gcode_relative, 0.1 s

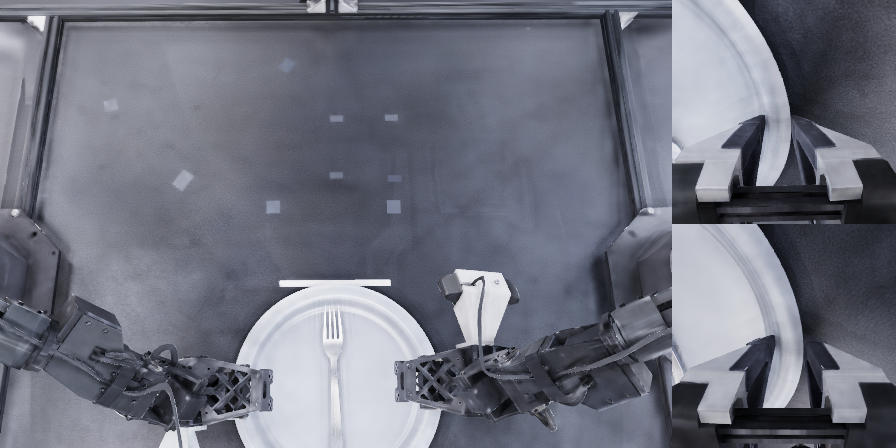R -127 -124 19, 2 26 -97, -1 -97 -26, 19. L -140 119 22, 0 -27 -96, -1 96 -27, 18. Camera -155 -3 790, 29 0 -96, -1 -100 0

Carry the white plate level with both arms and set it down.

T1 G91 G1 X0.1 Y0.0 Z1.1 A0.0 B0.0 C0.0 S43.9
T2 G91 G1 X0.9 Y0.6 Z0.8 A0.2 B-0.2 C0.0 S43.8
